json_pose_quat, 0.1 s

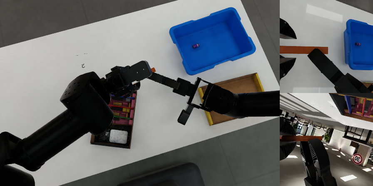R 461 -76 179, 62 78 1, -26 20 94, 12. L 467 -17 181, 28 -43 -86, -96 -14 -24, 38. Camera 209 37 1024, 23 -7 -97, -29 -96 0
{"right": {"position": [0.461, -0.076, 0.179], "rotation": [0.342, 0.117, 0.693, 0.623], "gripper": 0.012}, "left": {"position": [0.467, -0.017, 0.181], "rotation": [0.068, 0.710, -0.651, 0.259], "gripper": 0.038}}

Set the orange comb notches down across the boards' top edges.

{"right": {"gripper": 0.000}, "left": {"position": [0.464, -0.019, 0.179], "rotation": [0.071, 0.709, -0.652, 0.259]}}
